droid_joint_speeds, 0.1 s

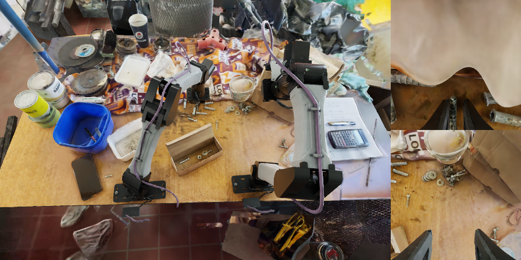R joints -9 66 79 -75 -4 -8, 250 -257 275, 47 0 -88, 0 -100 1, 37. L joints -33 137 110 -60 -1 -30, 398 -24 18, 6 -1 -100, -5 -100 0, 12. Camera -179 25 874, 45 -3 -89, -7 -100 0

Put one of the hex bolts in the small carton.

[0.00, 0.00, 0.00, 0.00, 0.00, 0.00, 0.58, 0.00, -0.02, -0.03, 0.01, 0.01, 0.03, 0.97]
